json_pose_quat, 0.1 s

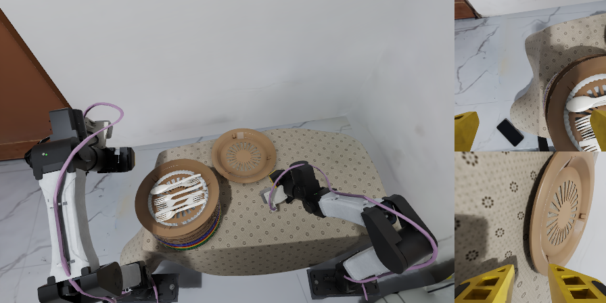R 331 -126 60, 60 45 -66, 54 38 75, 29. L 278 362 317, 50 2 -87, 2 -100 -1, 94. Camera -118 43 943, 55 0 -83, -3 -100 -1
{"right": {"position": [0.331, -0.126, 0.060], "rotation": [0.181, 0.413, 0.812, 0.371], "gripper": 0.029}, "left": {"position": [0.278, 0.362, 0.317], "rotation": [0.007, -0.966, -0.010, -0.258], "gripper": 0.094}}

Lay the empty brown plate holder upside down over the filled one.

{"right": {"position": [0.348, -0.122, 0.060], "rotation": [0.191, 0.407, 0.811, 0.375], "gripper": 0.030}}
